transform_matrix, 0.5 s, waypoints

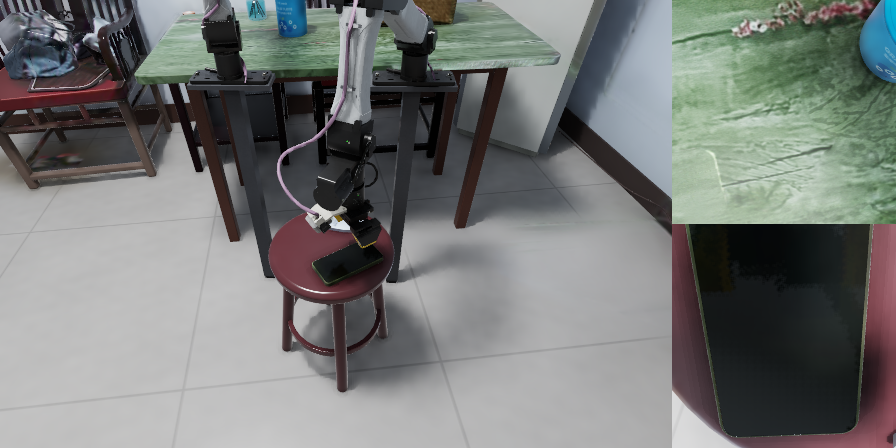R -323 -91 -195, 2 -2 -100, 82 57 1, 93. L 280 268 314, 47 -2 -88, -2 -100 1, 94. Camera -982 -116 427, 73 7 -68, 7 -100 -2
right matrix: -0.565 0.825 0.023 -0.323 0.825 0.565 -0.016 -0.091 -0.026 0.011 -1.000 -0.195; gripper: 0.093
left matrix: 0.883 -0.020 0.469 0.280 -0.012 -1.000 -0.020 0.268 0.470 0.012 -0.883 0.314; gripper: 0.094

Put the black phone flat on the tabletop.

right matrix: -0.575 0.818 0.010 -0.330 0.818 0.575 -0.008 -0.087 -0.012 0.004 -1.000 -0.290; gripper: 0.094
